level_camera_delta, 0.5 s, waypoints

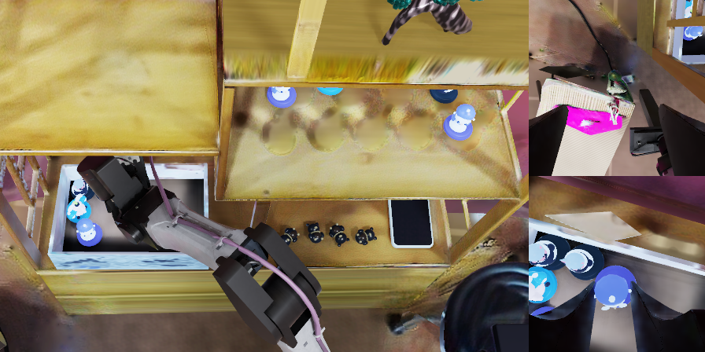R -152 1101 509, -23 65 73, 95 -2 32, 32. L -410 858 376, 2 89 45, 100 -3 1, 87. Camera 1166, 8 90 44, 100 -9 0

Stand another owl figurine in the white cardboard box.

R502515508500501502482 L500500500500500500501
